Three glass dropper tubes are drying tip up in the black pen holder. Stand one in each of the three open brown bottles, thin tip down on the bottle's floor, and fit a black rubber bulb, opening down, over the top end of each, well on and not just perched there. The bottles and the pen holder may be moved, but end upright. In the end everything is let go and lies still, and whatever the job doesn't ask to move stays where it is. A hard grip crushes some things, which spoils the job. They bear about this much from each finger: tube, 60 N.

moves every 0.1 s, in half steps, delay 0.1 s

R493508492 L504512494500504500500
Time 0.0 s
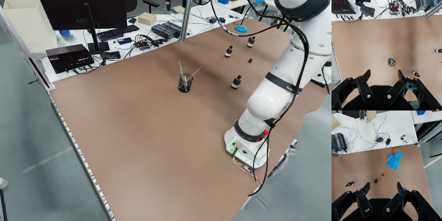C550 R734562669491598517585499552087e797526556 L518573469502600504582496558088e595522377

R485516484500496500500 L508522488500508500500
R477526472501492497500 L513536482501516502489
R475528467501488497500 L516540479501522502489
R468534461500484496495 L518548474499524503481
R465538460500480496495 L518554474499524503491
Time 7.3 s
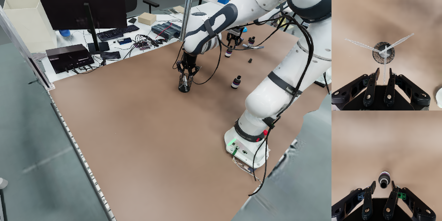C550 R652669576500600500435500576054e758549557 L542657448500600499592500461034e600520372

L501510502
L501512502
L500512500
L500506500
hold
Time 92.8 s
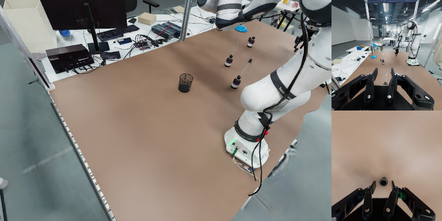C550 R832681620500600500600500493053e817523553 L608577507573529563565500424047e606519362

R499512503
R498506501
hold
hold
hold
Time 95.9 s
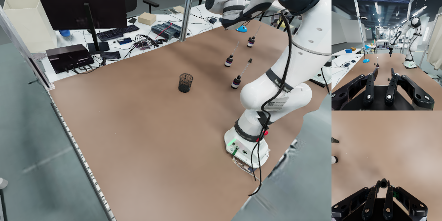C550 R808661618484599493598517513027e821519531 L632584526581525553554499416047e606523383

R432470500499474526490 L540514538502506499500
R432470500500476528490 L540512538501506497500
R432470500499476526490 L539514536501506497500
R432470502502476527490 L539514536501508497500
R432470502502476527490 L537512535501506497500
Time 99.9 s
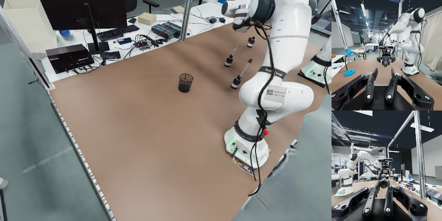C550 R696601566408483464464502593027e814519537 L678597559592517535536500407047e613548422

R480494499
R481496501
R484496502
R484496502
R483496500
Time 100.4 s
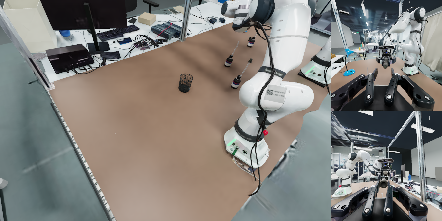C550 R693600564408483465464501593027e813519537 L678598559592517536536500407047e613548422

R483496500
R488498502
R495498504
R498498505
R498498505
R496498506
R496496506
R497498503
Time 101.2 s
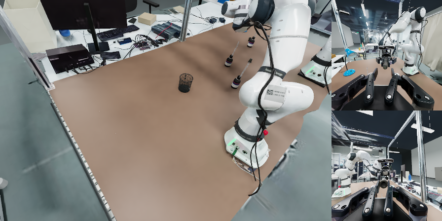C550 R691600564408483465464500593027e812520537 L678598559592517536536500407047e613549422

hold
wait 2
L510502505
L519504510
L526508514
L525506514
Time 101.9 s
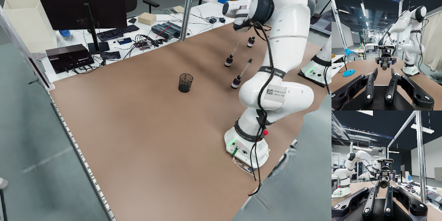C550 R690600564408483465465500594027e812520537 L681598560592517535536500407047e614550423

L519504510
L515502507
L513502506
L513502506
L510502505
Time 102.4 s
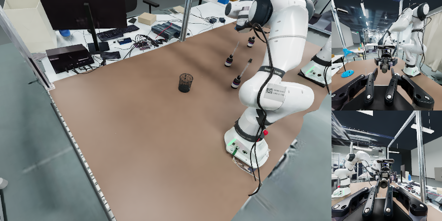C550 R690600564408483465465500594027e812520537 L685599562592517535536500407047e615553425

L510502505
L510500505
L510502505
L505502502
hold
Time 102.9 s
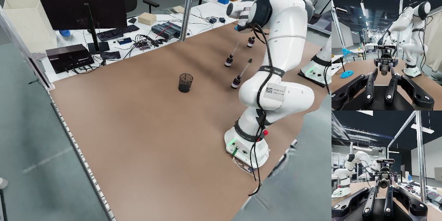C550 R690600564408483465465500594027e812520537 L688600564592517535536500407047e617554426

L497498499500502500460
L499500498500502500460
L499500498500502500460
L500500500500500500467
L500498500500500500477
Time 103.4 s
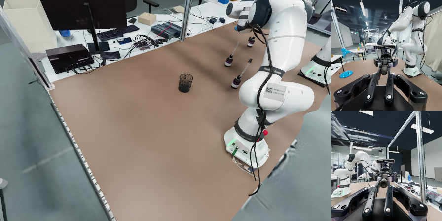C550 R690600564408483465465500594027e812520537 L688600563592517535535500406023e616555426

L500500500500500500479
L500500500500500500480
L500500500500500500480
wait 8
R500500500500500500520
R500500500500500500520
R500500500500500500520
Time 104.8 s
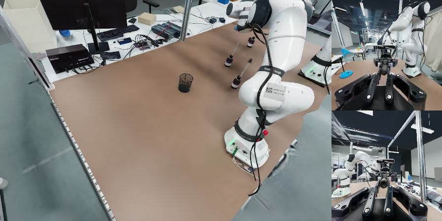C550 R690600564408483465464500593031e812520537 L688600563592517535535500406021e616555426

R501500502500500500512
hold
hold
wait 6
R513502506 L488498496
R525504510 L476494492
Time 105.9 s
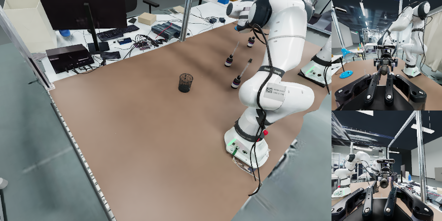C550 R690600564408483465464500593047e812520537 L688600563592517535535500406021e617555426

R540504521 L463494482
R547502527 L459496475501500502490
R544492543501500497500 L462506472493500511490
R537486552504500494500 L466510472490498519490
R526480558511500489500 L469510473485496527490
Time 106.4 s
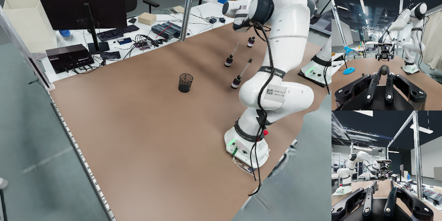C550 R700600573408484465465500594047e815520538 L678600559591523535536499407021e614549422

R521480561516500485500 L469514473482496530490
R519482561519500482500 L469516473482496530490
R521486562520500480500 L467516476482494530490
R521492562522500479500 L469518473483494530490
R520492563522500479500 L471514475483494530490
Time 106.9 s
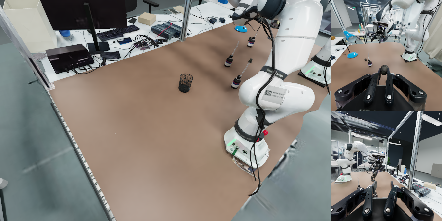C550 R706596589407504464464490593047e821520535 L670604553580550533541495409021e616542415

R520494563522498479500 L469514475483494530490
R520496563522498479500 L467516476483494530490
R520498565522496479504 L469514475485494529490
R518500566522496479500 L469514475485494529490
R517502566521496477500 L470514477485492527490
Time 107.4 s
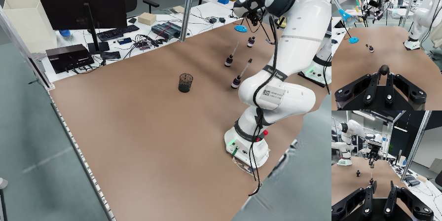C550 R712595606410528466459478589049e820520535 L662607548562573528548494413021e619538411

R518504566521496477500 L472512476485492527490
R518508564519494478500 L470512477486494526490
R518512566520494480500 L471510479486494526490
R517522562520492480500 L471510479488494526490
R518528559520492480500 L471512481489494528490
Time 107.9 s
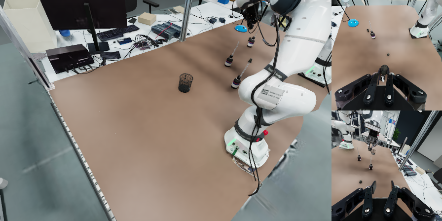C550 R717598624420552470450471581051e814520540 L655611542541589522555495417021e621536409

R517536556519492478500 L473512480488492526490
R516542554519492478500 L473510480488492526490
R512546549520490480500 L472510483490494523490
R511550545520490480500 L475514484490494523490
R510556539519490478500 L475514486490494523490
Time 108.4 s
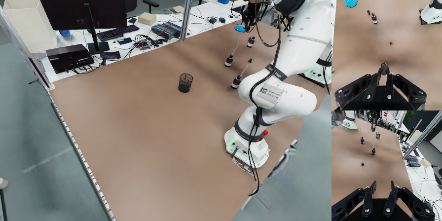C550 R722610637435572475437468571051e805522548 L648614537519597514561500421021e624537408

R509556535519490478500 L478514487492494524490
R507560529518488478500 L481514488493494522490
R507562529518488478500 L480516486493494520490
R506562528517488477500 L481518490493496515490
R503560525517488477500 L485518493496496512490
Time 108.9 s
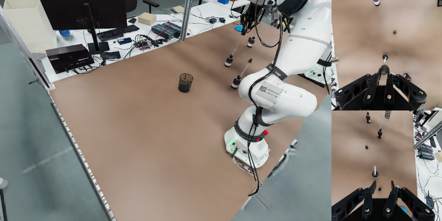C550 R726626646454587481424473559051e797525553 L643618534500600508564506424021e628538409

R505560524517488477500 L490518495498498507490
R505562526515488477500 L494518496
R505562526515488477500 L496516500
R504562526515488477500 L496516501
R503562525515488477500 L498514501
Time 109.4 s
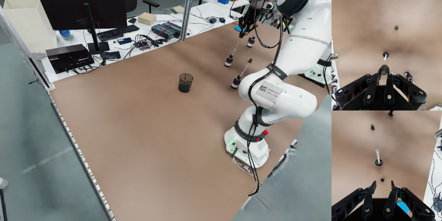C550 R728641651474596489413482547051e789529558 L641622533496600506565507424021e629539410

R505562524512488476500 L498512501
R505558524511488479500 L500510500
R501550521508490482500 L500508500
R499530513507494489500 L500506500
R499522509504496494500 L498506501
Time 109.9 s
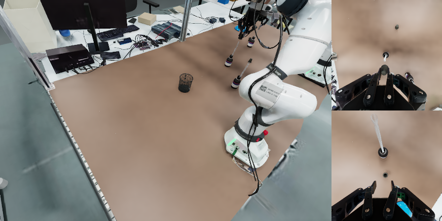C550 R730659657496600497406497535051e779536563 L641625533496600506565508424021e629539410

R500520506505498496500 L500504500
R500526506504498494500 L500506500
R495522504 L500504500
R494512502 L498504501
R496508501 L498504501
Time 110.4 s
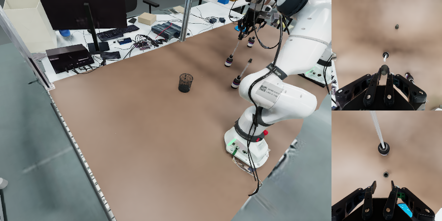C550 R730665658501600500406501533051e775539565 L641626533496600506565508424021e629539410

R496508501
R494512500
R494512500 L501502502
R494510500
R494504500
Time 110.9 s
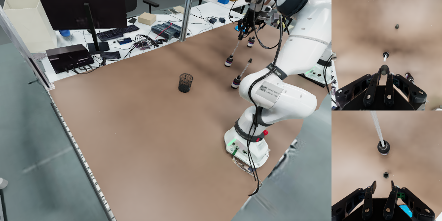C550 R731668659501600500406501534051e774540566 L641626533496600506565508424021e629540410

R494500500
R496498500
R496498500
R496498500
R494498500
R496498500
hold
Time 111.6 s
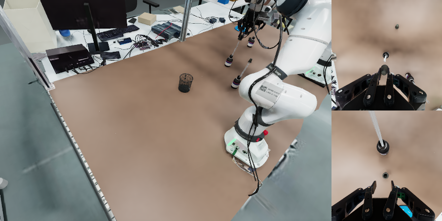C550 R730669659501600500406501533051e774540566 L641626533496600506565508424021e629540410

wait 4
R499504498 L503504503499500503490
R499510496 L507506506
R497512497 L508506510
R497514499 L507504508
R498514501 L507504508498498501490
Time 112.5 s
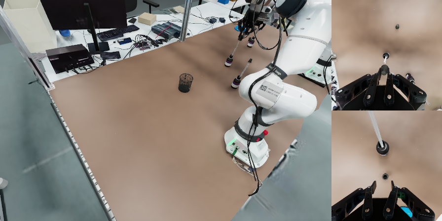C550 R730670658500600500406500533051e774541566 L642627534494600506565508424021e630542412

R498512501 L509504507
R496514500 L510506509
R496514500 L508506510
R498514501 L507504508497500499490
R498514501 L507506508
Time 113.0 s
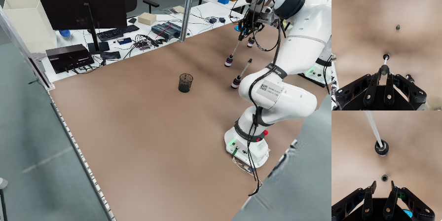C550 R729673657500600500406500533051e773542567 L644629536493600505565508425021e631544414

R497514499 L507504506
R497514499 L506504504
R501514502 L503504501498500501490
R499512503 L501506502
R498512501 L501506502
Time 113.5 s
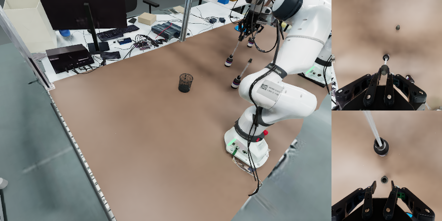C550 R729676657500600500406500533051e772543568 L645630537493600503565507424021e631546417

R498514501 L500504500
R499514503
R499514503 L499502498
R498514501 L499504498
R498514501 L497504499
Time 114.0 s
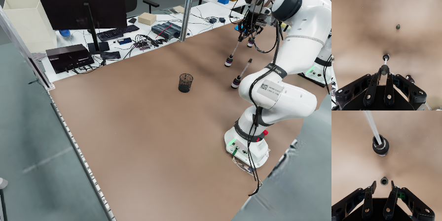C550 R729679657500600500406500533051e771544569 L644631537493600503565507424021e632547417

R499512503 L499502498
R500514504 L499504498
R499514503 L499506496
R499514503 L497504497
R499508503 L499506498
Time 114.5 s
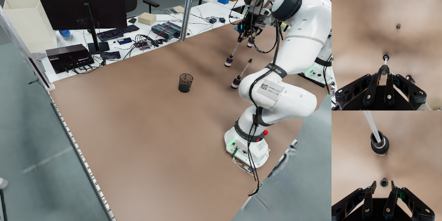C550 R729682657500600500406500533051e770546570 L644632537493600503565507425020e632547417

L500508500
L502514499
L501514502
L501512502
L501510502
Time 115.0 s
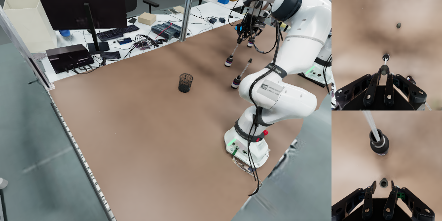C550 R729683657500600500406500533051e770546570 L644635537493600503565507425020e632547417

L500510500
L500512500
L500512500
L501514502
L501512502
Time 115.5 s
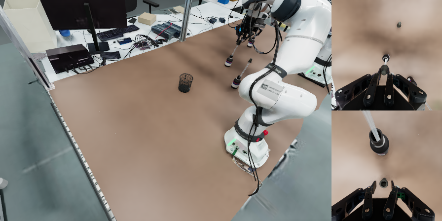C550 R729683657500600500406500533051e770546570 L644638537493600503565507425020e632548418

L501514502
L500514500
L500518500
L500500500
hold
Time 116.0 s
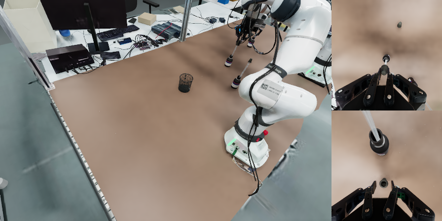C550 R729683657500600500406500533051e770546570 L644639538493600504565508425020e632548418

hold
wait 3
R500502500
hold
hold
R498500501500500500460 L500502500500500500521
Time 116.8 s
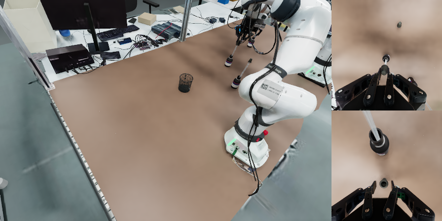C550 R729683657500600500406500533051e770547570 L644638538493600503565507424020e632548418

R500500500500500500460 L500502500500500500521
R499500498500500500460 L500502500500500500521
R499502498500500500462 L501498502502500499513
R499502498500500500473 L501496502
R499502498500500500473
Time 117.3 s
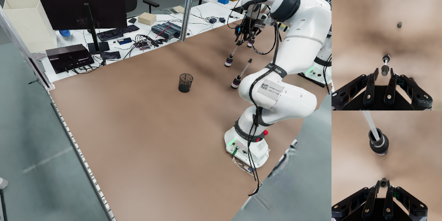C550 R729683657500600500406500533027e770547571 L644639538493600504565507424041e632549418

R499502498500500500473
hold
hold
hold
hold
